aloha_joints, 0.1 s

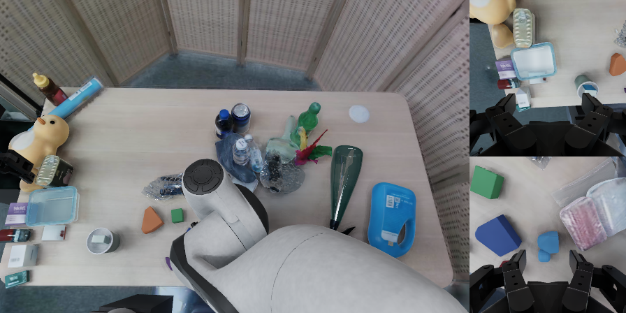R joints 8 2 32 -153 -1 148 -40, 299 2 88, -8 -6 -99, 58 -81 0, 56. L joints 3 -20 22 -139 12 111 -25, 348 447 280, -17 0 -98, -3 -100 0, 85. Camera 192 -26 854, 36 -1 -93, 3 -100 2
[0.056, -0.342, 0.386, -2.428, 0.217, 1.938, -0.441, 1.00, 0.139, 0.028, 0.557, -2.671, -0.019, 2.589, -0.695, 0.66]

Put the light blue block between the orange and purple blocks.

[0.056, -0.342, 0.386, -2.428, 0.217, 1.938, -0.441, 1.00, 0.146, 0.099, 0.537, -2.668, -0.087, 2.644, -0.645, 0.66]
